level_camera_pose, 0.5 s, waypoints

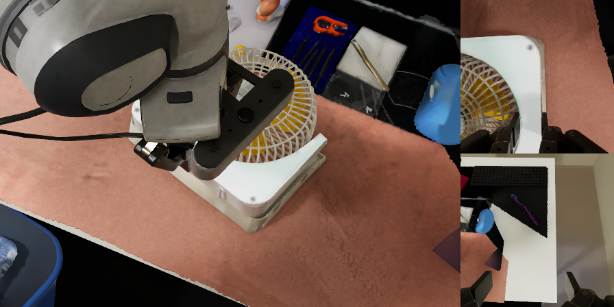R 463 336 212, 17 88 44, 93 0 -36, 88. L -5 682 424, 5 100 7, -65 9 -75, 28. Camera 737, 5 85 53, 100 -5 0
R616584303517588544593500464088 L499671356505600507435509425028

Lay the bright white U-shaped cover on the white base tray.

L499670356505600507435509424043
